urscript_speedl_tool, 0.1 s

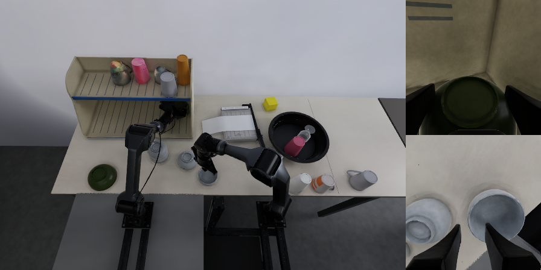R 22 920 385, -1 100 3, 63 3 -77, 34. L -125 942 781, 35 28 90, 93 1 -36, 99. Camera 1017, 2 86 52, 100 -2 0

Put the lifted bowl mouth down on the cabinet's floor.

speedl(in_tool([0.004, 0.000, 0.075, 0.03, -0.01, 0.00]), a=5) # right
rq_move(167) # right
speedl(in_tool([-0.002, -0.002, -0.072, 0.01, -0.02, 0.03]), a=5) # left
rq_move(1) # left
